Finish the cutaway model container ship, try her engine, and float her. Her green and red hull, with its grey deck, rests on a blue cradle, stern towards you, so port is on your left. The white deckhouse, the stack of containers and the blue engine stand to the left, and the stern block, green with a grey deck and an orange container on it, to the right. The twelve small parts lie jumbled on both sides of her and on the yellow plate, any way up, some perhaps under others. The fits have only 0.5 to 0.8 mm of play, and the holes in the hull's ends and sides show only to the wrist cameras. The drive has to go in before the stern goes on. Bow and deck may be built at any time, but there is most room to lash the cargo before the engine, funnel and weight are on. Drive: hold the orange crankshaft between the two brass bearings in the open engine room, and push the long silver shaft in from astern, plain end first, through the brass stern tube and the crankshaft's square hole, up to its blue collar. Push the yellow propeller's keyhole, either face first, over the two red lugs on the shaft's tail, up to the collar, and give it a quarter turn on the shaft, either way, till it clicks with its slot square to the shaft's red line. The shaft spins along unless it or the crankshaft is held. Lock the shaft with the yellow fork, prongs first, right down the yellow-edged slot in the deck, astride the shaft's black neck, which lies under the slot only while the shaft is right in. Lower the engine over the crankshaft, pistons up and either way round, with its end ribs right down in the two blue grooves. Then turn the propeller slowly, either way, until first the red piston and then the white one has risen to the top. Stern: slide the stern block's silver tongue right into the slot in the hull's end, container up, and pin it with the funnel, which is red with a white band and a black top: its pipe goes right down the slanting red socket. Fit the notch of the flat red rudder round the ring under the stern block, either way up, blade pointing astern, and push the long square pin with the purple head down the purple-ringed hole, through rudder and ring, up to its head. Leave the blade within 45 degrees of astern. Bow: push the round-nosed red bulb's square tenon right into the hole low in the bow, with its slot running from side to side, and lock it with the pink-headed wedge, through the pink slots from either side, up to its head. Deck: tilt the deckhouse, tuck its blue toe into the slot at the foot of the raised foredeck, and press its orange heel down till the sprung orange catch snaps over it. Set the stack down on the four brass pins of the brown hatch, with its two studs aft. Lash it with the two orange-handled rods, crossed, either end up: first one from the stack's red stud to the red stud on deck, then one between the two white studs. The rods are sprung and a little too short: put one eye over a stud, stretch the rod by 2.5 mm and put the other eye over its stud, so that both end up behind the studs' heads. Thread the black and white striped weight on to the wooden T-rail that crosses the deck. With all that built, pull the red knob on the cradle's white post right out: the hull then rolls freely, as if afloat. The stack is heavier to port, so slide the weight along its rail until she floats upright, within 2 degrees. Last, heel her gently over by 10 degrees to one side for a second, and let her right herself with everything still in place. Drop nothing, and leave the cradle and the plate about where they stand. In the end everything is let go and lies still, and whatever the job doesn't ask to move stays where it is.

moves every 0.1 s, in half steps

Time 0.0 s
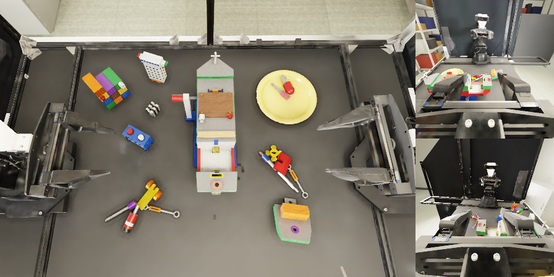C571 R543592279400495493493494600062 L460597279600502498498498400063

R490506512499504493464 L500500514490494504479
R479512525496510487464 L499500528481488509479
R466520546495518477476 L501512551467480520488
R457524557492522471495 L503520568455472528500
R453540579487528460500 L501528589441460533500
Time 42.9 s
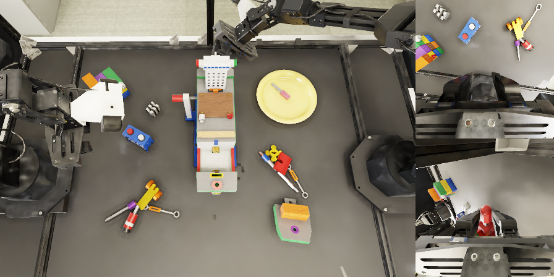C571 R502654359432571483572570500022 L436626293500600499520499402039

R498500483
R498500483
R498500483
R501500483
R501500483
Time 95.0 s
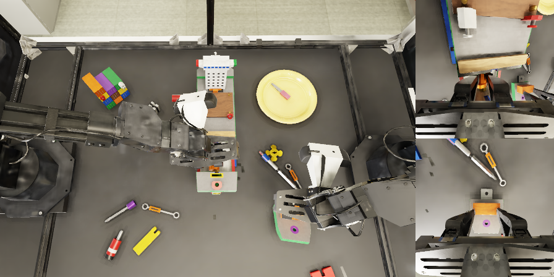C571 R551654258498600504599502488047 L504651288534594505594466502013

R504514510
R504512510
R505514511
R505514511
R505514511
R504512510
R504512510
R504512510
R505514511
R505514511
R505514511
R504512510
R505514511
R505512511
R505514511
R505514511
R505514511
R504504507
R501496501500500500500
R501496501
hold
R494482503498500504500
R489464500497498506500
R484458509497488506500
R486462524498478504500
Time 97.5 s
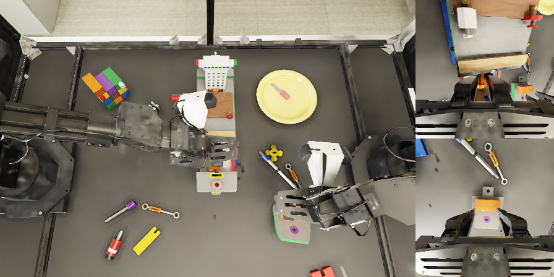C571 R550650258497600503600503494047 L504651288534594505594466502013

R490482551497462500500
R491500569499448499500
R490514589499434496480
R491522599497424494480
R487522594499430496488
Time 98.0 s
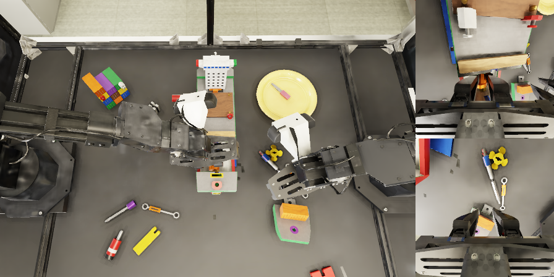C571 R547650274497600500590502544027 L504651288534594505594466502013

R484520583497440497500
R492526559497460497500
R499532542500476497500
R499522523500488500500
R504514513
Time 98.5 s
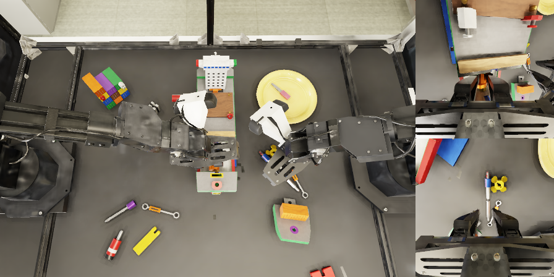C571 R545655284498600499575502566026 L504651288534594505594466502013

R507508507
R508506506
R507506507
R508506506
R504504504
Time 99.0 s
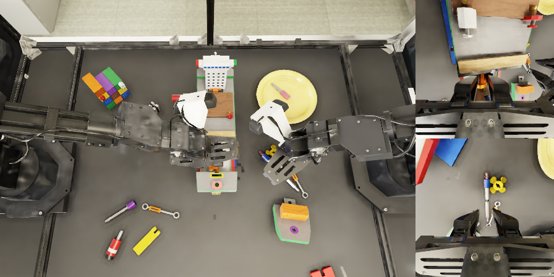C571 R546655285499600499575502566026 L504651288534594505594466502013

R503504503
hold
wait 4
R496514504
R490528510503498500500
R490540510
